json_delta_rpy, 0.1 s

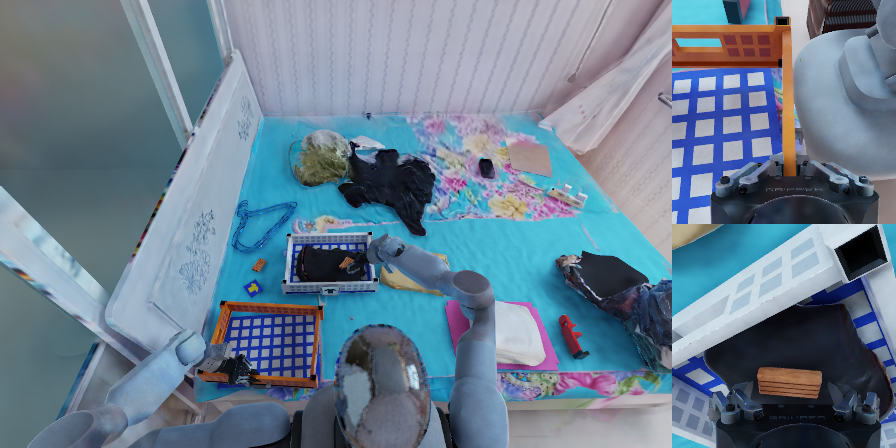R 711 7 64, 35 54 -77, -84 55 0, 82. L 237 320 77, -5 -55 -83, -100 8 0, 12. Camera -120 66 1236, 67 -1 -74, -2 -100 0

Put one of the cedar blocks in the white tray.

{"right": {"position": {"x": 0.3, "y": -0.6, "z": 1.2}, "grip": 0.81}, "left": {"grip": 0.00}}
